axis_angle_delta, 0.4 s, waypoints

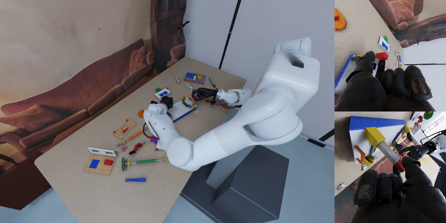R 369 -119 122, 31 95 -2, -95 31 2, 20, tips 10 -134 187, 7 -162 189, -6 -136 119, 4 -135 105, 26 -135 103. L 530 45 110, 68 -18 -72, -27 -96 -2, 25, tips 16 135 191, 19 171 188, -2 143 106, 14 142 90, 39 133 86. Camera 75 610 843, 39 -54 -75, -81 -59 0

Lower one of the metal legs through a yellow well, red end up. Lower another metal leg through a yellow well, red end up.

right position: -1.2 -3.6 -0.3; rotation: -0.67 -0.39 0.63 5.4; gripper: 2.8; thumb: -0.1 0.1 0.1; index: -0.1 -0.3 0.2
left position: -3.0 3.1 2.4; rotation: -0.42 0.29 0.86 4.1; gripper: 2.8; thumb: 0.0 0.0 0.0; index: 0.0 -0.1 0.0
